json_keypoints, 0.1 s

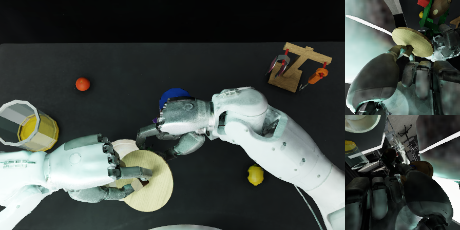R 328 66 280, -52 64 -56, -66 -72 -21, 10, tips -46 -83 194, -46 -102 195, -26 -72 102, -8 -80 92, 10 -87 83. L 263 82 347, -17 -66 -73, 61 -65 45, 16, tips -41 85 190, -43 112 191, -23 77 100, -6 82 91, 13 89 80. Camera 243 18 951, 24 -1 -97, -3 -100 0
{"right": {"points": [390.1, -11.7, 346.7, 337.6, 76.5, 282.7, 317.4, 54.6, 276.3], "thumb": [-46.4, -83.0, 194.1], "index": [-46.1, -102.5, 195.2], "middle": [-26.0, -71.7, 102.3], "ring": [-8.2, -79.9, 91.7], "little": [9.8, -87.2, 82.9]}, "left": {"points": [283.3, 161.3, 434.4, 273.9, 70.1, 354.9, 252.0, 93.7, 338.6], "thumb": [-41.2, 85.3, 189.8], "index": [-42.9, 111.7, 191.4], "middle": [-23.0, 77.3, 100.2], "ring": [-5.7, 82.4, 90.5], "little": [13.3, 88.8, 80.2]}}

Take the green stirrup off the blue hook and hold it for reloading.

{"right": {"points": [396.0, -13.5, 344.7, 340.0, 70.9, 279.5, 326.8, 56.5, 275.3], "index": [-45.8, -101.7, 194.8]}, "left": {"points": [276.2, 163.8, 437.4, 262.0, 78.0, 354.1, 249.9, 91.1, 345.1], "thumb": [-41.4, 84.6, 190.1], "index": [-42.9, 111.5, 191.3]}}
